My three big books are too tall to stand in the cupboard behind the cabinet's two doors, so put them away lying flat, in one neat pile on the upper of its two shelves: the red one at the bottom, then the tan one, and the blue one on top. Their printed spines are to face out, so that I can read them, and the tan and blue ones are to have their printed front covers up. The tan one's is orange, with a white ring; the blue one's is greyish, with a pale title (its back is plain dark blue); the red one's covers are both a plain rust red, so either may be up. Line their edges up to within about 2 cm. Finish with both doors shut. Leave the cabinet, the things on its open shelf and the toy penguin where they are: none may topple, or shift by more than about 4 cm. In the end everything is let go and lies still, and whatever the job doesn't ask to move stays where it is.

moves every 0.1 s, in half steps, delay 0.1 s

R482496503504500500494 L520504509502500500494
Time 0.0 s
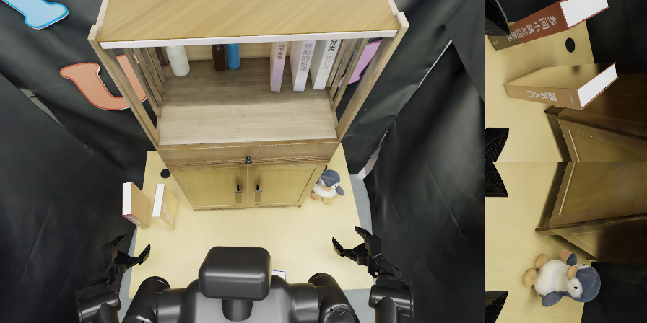C564 R598805314467558574592501540105e584735194 L380805307529559576593500464105e409746192

R462492506510500502494 L539506516504500500494
R441490509514500503488 L559506523506502500488e502494492
R433490511514500503488 L565506527506502500488e495488490
R427486512514498505488 L573508526506502498488
R429486512514498505488e487494489 L573506526506502498488
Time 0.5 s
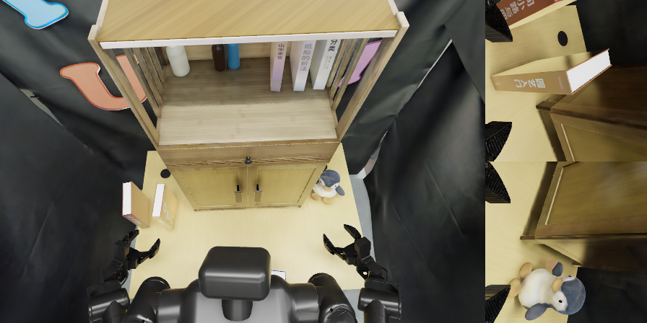C564 R587803316466550580592499540093e578737192 L391807312529556578593502464093e410745191

R429484512514500503488e495490490 L573504526506502498488e496494496
R426486506512498503488 L571500526508500498488e486490495
R426484506512496505488 L575502520506502498488
R429482509512498505488 L575502518506502498488
R431480511512500505488e504492496 L573498522508500498488
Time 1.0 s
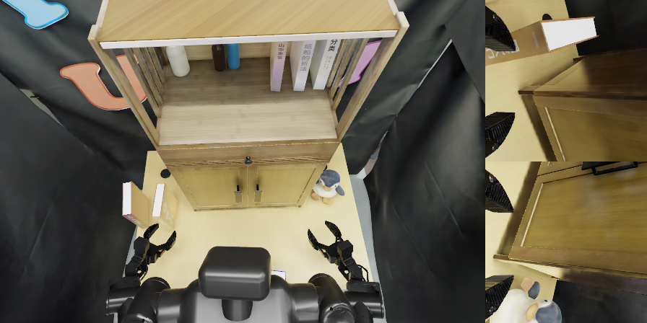C564 R569799319464539585591496541074e574737189 L409808318529551581593504464074e411745190

R429476510514498507488e514490499 L573498522508500498488e488498503
R426478502512496507488 L575494520508498496488e478494501
R430478503512498507492 L580494512508500496491
R430474503514498507495e502500500 L580494510508500496495
R432474503514498507500e512500505 L575492514508500496500e500504506
